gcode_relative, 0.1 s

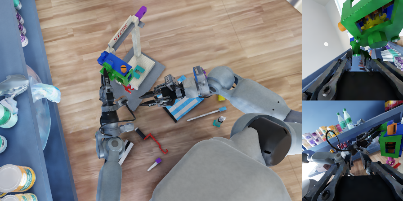R 343 -143 399, 54 82 -17, 76 -56 -33, 29. L 521 -126 415, 71 -60 36, 50 7 -86, 23. Camera 116 44 1433, 19 -20 -96, -72 -69 0

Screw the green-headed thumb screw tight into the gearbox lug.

T1 G91 G1 X0.0 Y0.0 Z0.0 A0.0 B0.0 C0.0 S29.1
T2 G91 G1 X0.1 Y0.0 Z-0.1 A0.5 B-3.7 C0.1 S0.0
